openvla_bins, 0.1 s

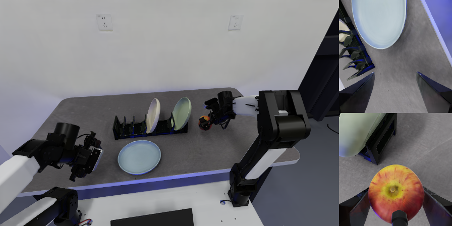R 184 55 840, -37 33 87, 83 -32 47, 65. L -281 170 636, 21 31 93, -34 91 -23, 60. Camera 627, 0 -82 -58

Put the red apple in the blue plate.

125 129 124 129 127 127 139 128 128 128 128 128 128 179
